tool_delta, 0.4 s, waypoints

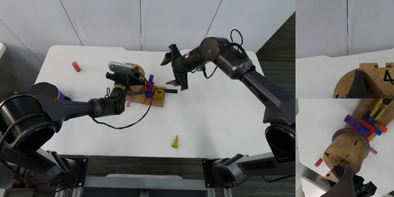R 86 486 353, -46 85 26, 28 41 -87, 71. L -67 535 411, 19 25 95, 98 0 -20, 54. Camera 765, 2 90 44, 100 -2 0

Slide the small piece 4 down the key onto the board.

R500500500500500500501 L489499499500498500459
